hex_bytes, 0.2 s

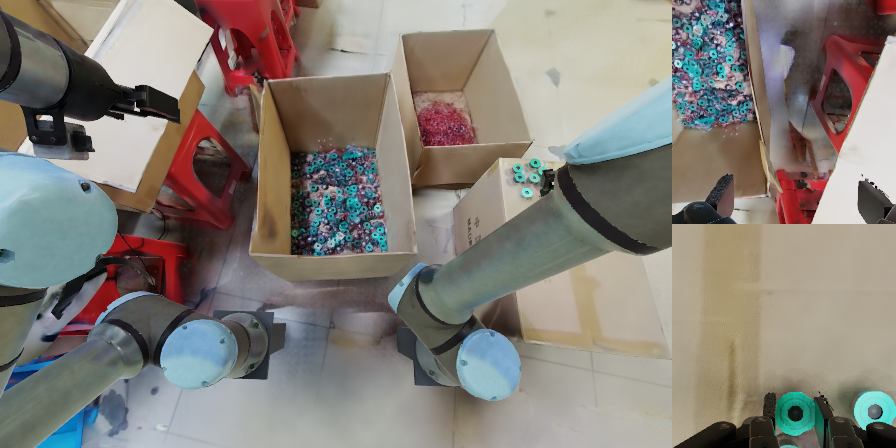R 617 721 352, 1 99 -10, -100 2 6, 29. L -310 355 317, -1 89 45, -100 -3 5, 87. Camera 1151, -1 94 33, 100 1 0

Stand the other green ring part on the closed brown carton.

8008008008067FC81181F800800800800800800010
